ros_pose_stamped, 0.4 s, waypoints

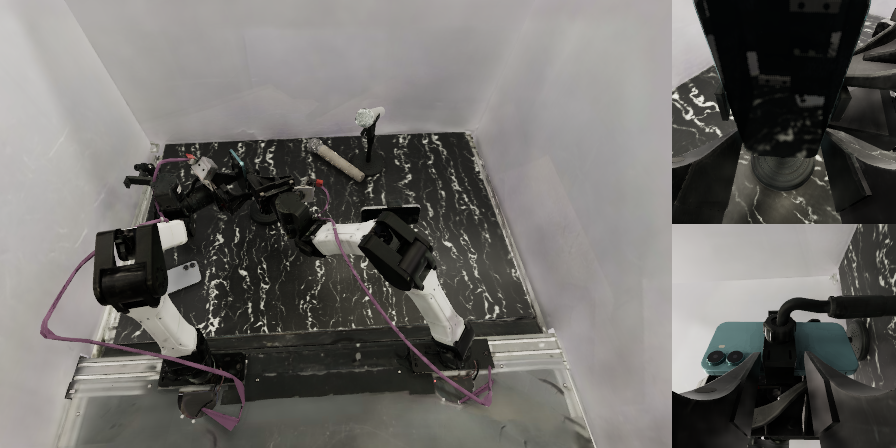R 427 174 199, 90 43 -2, -4 4 -100, 41. L 443 218 167, 60 -80 -5, -80 -60 2, 71. Camera -173 -9 928, 53 -3 -85, -5 -100 0
right_pose: {position: {x: 0.4274, y: 0.1736, z: 0.1993}, orientation: {x: -0.592, y: 0.399, z: -0.358, w: 0.602}}
right_gripper: {position: 0.0412}
left_pose: {position: {x: 0.4434, y: 0.2176, z: 0.1670}, orientation: {x: 0.651, y: -0.321, z: 0.613, w: 0.314}}
left_gripper: {position: 0.0712}

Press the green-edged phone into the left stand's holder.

right_pose: {position: {x: 0.4317, y: 0.1702, z: 0.2001}, orientation: {x: -0.587, y: 0.403, z: -0.359, w: 0.604}}
right_gripper: {position: 0.0621}
left_pose: {position: {x: 0.4396, y: 0.2182, z: 0.1661}, orientation: {x: 0.659, y: -0.311, z: 0.614, w: 0.305}}
left_gripper: {position: 0.0305}
